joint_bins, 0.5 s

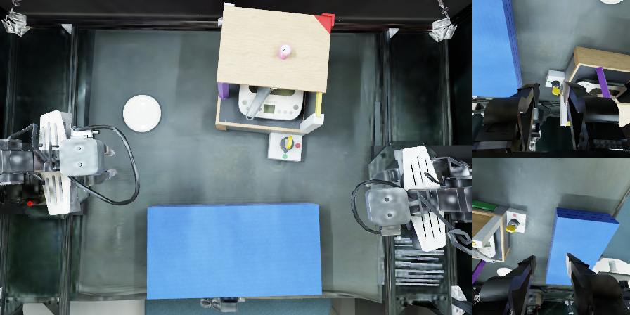R joints 5 -39 24 2 86 -1, -33 -256 297, -5 31 -95, -99 -14 1, 39. L joints 5 -38 27 1 71 -2, 28 216 295, 6 -50 -87, 99 12 0, 25. Camera -4 5 848, 8 -2 -100, 0 -100 2

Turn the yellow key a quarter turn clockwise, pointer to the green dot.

done
